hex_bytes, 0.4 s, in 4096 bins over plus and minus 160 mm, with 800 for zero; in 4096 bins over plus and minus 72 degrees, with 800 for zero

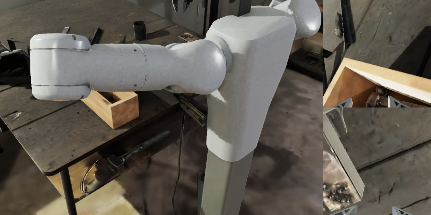R 72 519 1264, -5 98 17, -96 -1 -27, 23. L -204 602 988, -19 49 85, 75 63 -20, 24. Camera 1107, 0 62 79, 100 0 0

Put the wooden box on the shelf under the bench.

800800800800800800B9B8B677285782A81A714B78
